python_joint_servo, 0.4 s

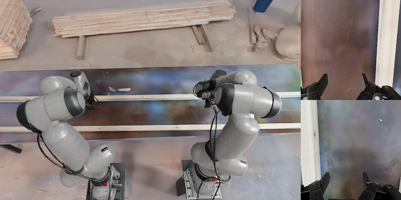R joints -20 12 6 -140 -1 152 76, 476 -420 73, 0 1 -100, -100 1 0, 69. L joints 33 13 -17 -136 8 147 -82, 485 431 88, -2 1 -100, 100 -1 -2, 70. Camera -175 22 1178, 53 -2 -85, -4 -100 0
right.servo_j([-0.347, 0.208, 0.104, -2.439, -0.020, 2.649, 1.333])
right.gripper.move(0.069)
left.servo_j([0.570, 0.222, -0.304, -2.380, 0.144, 2.568, -1.429])
left.gripper.move(0.070)

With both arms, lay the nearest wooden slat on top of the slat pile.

right.servo_j([-0.378, -0.026, 0.078, -2.738, 0.006, 2.710, 1.274])
right.gripper.move(0.070)
left.servo_j([0.617, 0.014, -0.314, -2.677, -0.006, 2.685, -1.253])
